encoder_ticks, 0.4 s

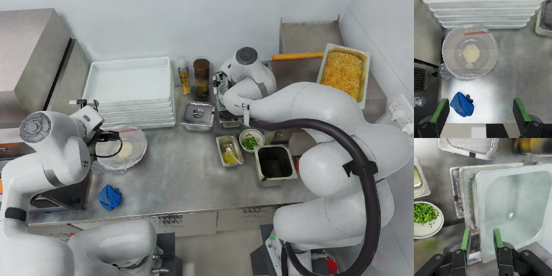R joints -8 -2 25 -125 -15 142 -62, 597 -161 304, 38 -7 -92, 93 2 38, 37. L joints 6 -62 7 -160 2 126 11, 345 376 395, 47 1 -89, 0 -100 -1, 91. Camera -123 23 1099, 53 -3 -85, -8 -100 -2
1958,2028,2327,629,1877,3668,1346,37,2116,1340,2129,224,2075,3477,2177,91

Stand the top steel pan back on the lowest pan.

1956,2061,2327,636,1858,3691,1357,36,2116,1340,2129,224,2075,3477,2177,91
